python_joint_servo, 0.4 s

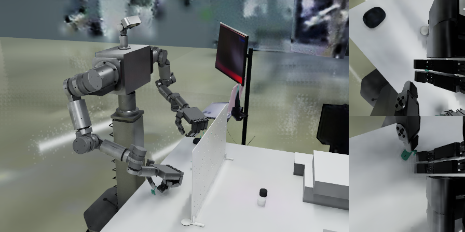R joints 111 -79 -98 -54 -94 -62 87, 276 -224 29, -27 -19 -94, -89 -31 32, 21, tips -110 -55 139, -106 -75 138, -83 -92 137, -51 -80 43, -34 -101 42. L joints -78 -54 -55 102 -104 -2 -102, 297 203 170, -29 0 -96, 96 4 -29, 21, tips -108 63 136, -102 80 134, -81 99 137, -46 83 42, -29 104 40. Camera 898 -1679 1015, -32 88 -34, 94 34 0
right.servo_j([1.935, -1.371, -1.719, -0.948, -1.648, -1.082, 1.512])
right.gripper.move(0.021)
right.move_thumb(-0.110, -0.055, 0.139)
right.move_index(-0.106, -0.075, 0.138)
right.move_middle(-0.083, -0.092, 0.137)
right.move_ring(-0.051, -0.080, 0.043)
right.move_little(-0.034, -0.101, 0.042)
left.servo_j([-1.362, -0.949, -0.968, 1.786, -1.811, -0.027, -1.774])
left.gripper.move(0.021)
left.move_thumb(-0.108, 0.063, 0.136)
left.move_index(-0.102, 0.080, 0.134)
left.move_middle(-0.081, 0.099, 0.137)
left.move_ring(-0.046, 0.083, 0.042)
left.move_little(-0.029, 0.104, 0.040)

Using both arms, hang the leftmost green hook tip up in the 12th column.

right.servo_j([1.930, -1.370, -1.719, -0.954, -1.650, -1.083, 1.519])
right.gripper.move(0.019)
right.move_ring(-0.051, -0.080, 0.042)
right.move_little(-0.035, -0.101, 0.041)
left.gripper.move(0.019)
left.move_middle(-0.081, 0.100, 0.137)
left.move_ring(-0.047, 0.084, 0.041)
